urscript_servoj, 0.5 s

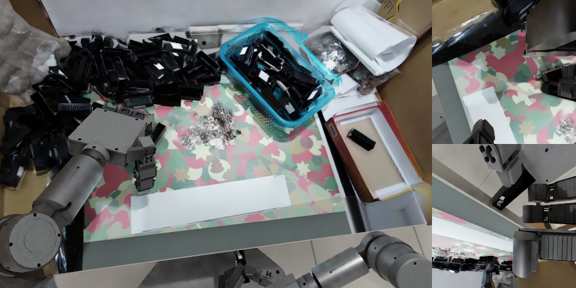R joints -101 86 -144 108 59 -63 56, 207 -32 -10, 60 19 -77, 10 -98 -16, 17, tips -60 -76 128, -63 -103 127, -35 -108 115, -6 -90 64. L joints -89 -111 -97 113 -12 -59 -140, 461 181 78, -47 -8 -88, 87 15 -47, 123, tips -62 50 146, -93 189 127, -72 216 121, -11 105 34. Camera 276 105 655, 34 -17 -92, -12 -98 13
servoj([-1.7582, 1.4978, -2.5143, 1.8787, 1.0222, -1.0930, 0.9706]) # right
rq_move(220) # right
set_thumb([-0.060, -0.076, 0.128]) # right
set_index([-0.063, -0.103, 0.127]) # right
set_middle([-0.035, -0.108, 0.115]) # right
set_ring([-0.006, -0.090, 0.064]) # right
servoj([-1.5566, -1.9338, -1.6959, 1.9661, -0.2120, -1.0380, -2.4458]) # left
rq_move(11) # left
set_thumb([-0.062, 0.050, 0.146]) # left
set_index([-0.093, 0.189, 0.127]) # left
set_middle([-0.072, 0.216, 0.121]) # left
set_ring([-0.011, 0.105, 0.034]) # left

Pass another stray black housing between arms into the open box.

rq_move(222) # right
set_thumb([-0.059, -0.076, 0.128]) # right
set_index([-0.063, -0.102, 0.126]) # right
set_middle([-0.035, -0.107, 0.115]) # right
servoj([-1.5890, -1.8584, -1.7377, 1.9917, -0.3317, -1.1762, -2.3919]) # left
rq_move(10) # left
set_ring([-0.011, 0.105, 0.033]) # left
